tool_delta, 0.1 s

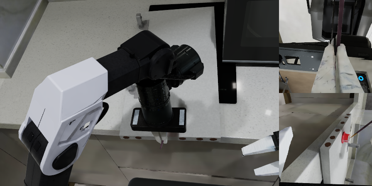R 135 639 228, -94 35 -6, -35 -93 14, 100. L -55 566 268, -1 99 -13, 99 -1 -11, 4. Camera 696, -16 81 56, 98 19 0

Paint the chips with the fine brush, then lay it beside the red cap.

R500500500500500500501 L499501504500500500496
